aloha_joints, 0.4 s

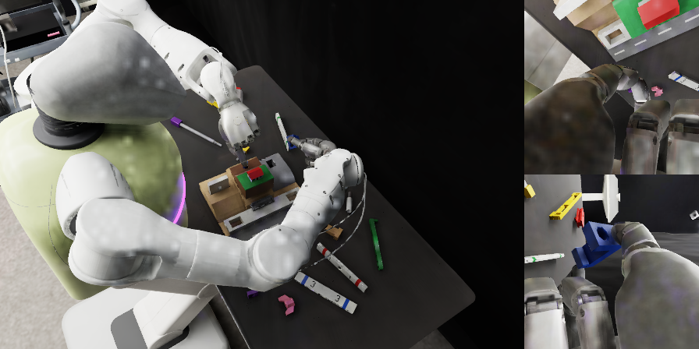R joints 68 -26 22 58 -36 38 -23, 528 -7 198, -42 86 -28, -71 -12 70, 51, tips -46 -63 203, -43 -123 202, -20 -74 103, 1 -77 96, 20 -84 87. L joints 107 -43 -21 110 -117 8 26, 348 -1 222, 7 -14 -99, 21 -97 15, 0, tips -37 89 190, -37 95 190, -20 74 102, 0 76 96, 18 82 86. Camera 68 -598 1023, 30 52 -80, 86 -50 0
[1.869, -0.758, -0.362, 1.925, -2.045, 0.132, 0.456, 0.00, -0.037, 0.089, 0.190, -0.037, 0.095, 0.190, -0.020, 0.074, 0.102, 0.000, 0.076, 0.096, 0.018, 0.082, 0.086, 1.189, -0.454, 0.379, 1.013, -0.622, 0.657, -0.409, 0.53, -0.046, -0.063, 0.203, -0.043, -0.123, 0.202, -0.020, -0.074, 0.103, 0.001, -0.077, 0.096, 0.020, -0.084, 0.087]

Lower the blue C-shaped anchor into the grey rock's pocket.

[1.921, -0.872, -0.299, 2.072, -1.836, 0.274, 0.202, 0.00, -0.037, 0.089, 0.190, -0.037, 0.095, 0.190, -0.020, 0.074, 0.102, 0.000, 0.076, 0.096, 0.018, 0.082, 0.086, 1.189, -0.454, 0.379, 1.013, -0.621, 0.657, -0.409, 0.06, -0.046, -0.063, 0.203, -0.043, -0.123, 0.202, -0.020, -0.074, 0.103, 0.001, -0.077, 0.096, 0.020, -0.084, 0.087]
